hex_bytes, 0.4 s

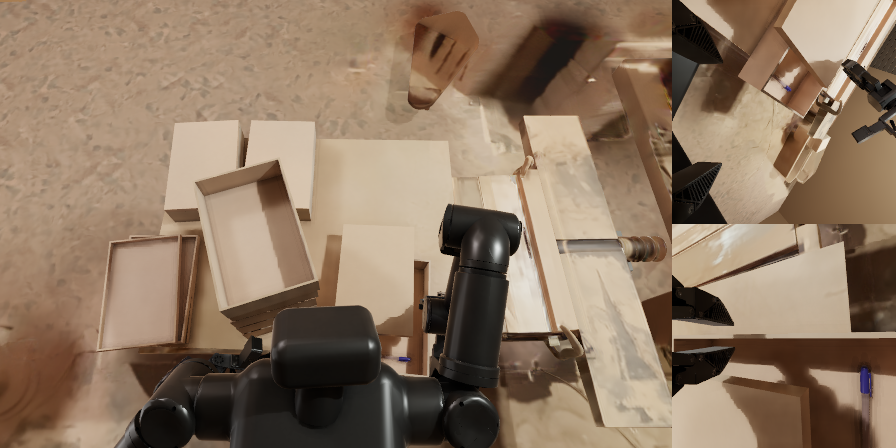R 271 1227 283, 3 94 34, -99 0 10, 25. L -92 1194 65, 88 46 -7, 17 -46 -87, 103. Camera 1341, -1 91 41, 100 1 0

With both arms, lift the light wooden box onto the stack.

800800800800800800C32A67776BB17DE85C9ED000
